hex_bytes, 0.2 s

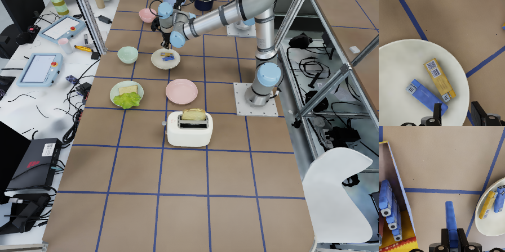R -59 835 1303, -27 90 -36, 20 -31 -93, 12. L -87 884 1099, 1 94 33, 49 -29 82, 38. Camera 999, 5 87 49, 100 -5 0

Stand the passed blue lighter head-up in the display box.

8467897BD87A82779AFFA7DD7E880289A7D367B8EE
